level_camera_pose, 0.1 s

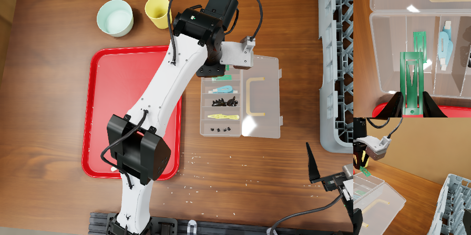R 201 663 77, -29 2 96, 93 -22 29, 94. L -41 747 293, 5 99 11, -3 11 -99, 20. Camera 869, -18 96 20, 98 18 0
R550666269471502596593478529094 L490687323505599511497511401020

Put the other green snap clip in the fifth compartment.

L489693323502600505496506400017
